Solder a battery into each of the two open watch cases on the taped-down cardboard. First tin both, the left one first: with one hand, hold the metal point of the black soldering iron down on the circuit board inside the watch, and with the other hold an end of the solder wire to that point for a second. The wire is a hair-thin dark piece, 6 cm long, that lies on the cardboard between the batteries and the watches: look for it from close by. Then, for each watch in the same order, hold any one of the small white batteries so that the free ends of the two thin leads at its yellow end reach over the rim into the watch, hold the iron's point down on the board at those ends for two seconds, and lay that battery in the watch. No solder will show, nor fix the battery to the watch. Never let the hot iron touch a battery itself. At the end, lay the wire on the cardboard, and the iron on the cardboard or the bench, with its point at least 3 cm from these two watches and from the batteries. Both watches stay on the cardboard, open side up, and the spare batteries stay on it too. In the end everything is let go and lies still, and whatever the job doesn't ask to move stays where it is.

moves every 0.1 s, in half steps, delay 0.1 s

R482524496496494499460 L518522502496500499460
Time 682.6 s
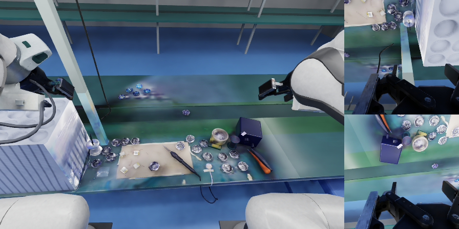C545 R592588364496588547400496499088e584544214 L412589356497589546400499495088e435545209

R463548491493486496460 L537546506492498500460
R446568488489480494460 L555564508489496500460
R452556491492482494460 L554554512490496498460
R451558492492482494476 L558556516492496497461
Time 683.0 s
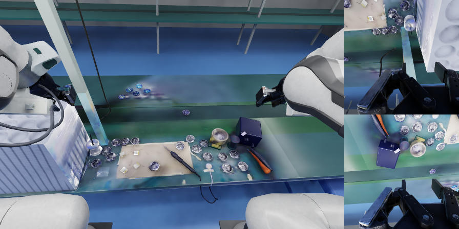C545 R587594362495590543400497494052e585544214 L416595355495590542400498494053e435544210

R449560494493480493484 L559558517492496494472
R443568494490478493500 L566566519489496494481
R453554498494482494500 L555554516492496494500
R451556498493480496500 L558556516490496496500
